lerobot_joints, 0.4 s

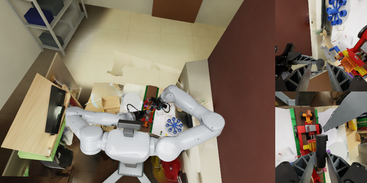R joints 16 -28 -29 -110 1 -35 51, 344 -134 208, -6 44 -90, 23 88 42, 18. L joints 41 -44 3 -133 54 28 -25, 302 -110 218, 51 -77 -39, -4 43 -90, 28. Camera -155 -47 1355, 48 3 -88, 10 -99 2
{"right_j1.pos": 16.2, "right_j2.pos": -27.5, "right_j3.pos": -29.1, "right_j4.pos": -110.4, "right_j5.pos": 1.3, "right_j6.pos": -35.1, "right_j7.pos": 50.9, "right_grip.pos": 21, "left_j1.pos": 41.4, "left_j2.pos": -44.3, "left_j3.pos": 2.8, "left_j4.pos": -133.0, "left_j5.pos": 54.2, "left_j6.pos": 28.1, "left_j7.pos": -25.4, "left_grip.pos": 33}

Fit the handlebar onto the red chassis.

{"right_j1.pos": 16.2, "right_j2.pos": -27.5, "right_j3.pos": -29.1, "right_j4.pos": -110.4, "right_j5.pos": 1.3, "right_j6.pos": -35.1, "right_j7.pos": 50.9, "right_grip.pos": 0, "left_j1.pos": 41.5, "left_j2.pos": -42.4, "left_j3.pos": 3.1, "left_j4.pos": -134.9, "left_j5.pos": 54.4, "left_j6.pos": 28.1, "left_j7.pos": -25.5, "left_grip.pos": 34}
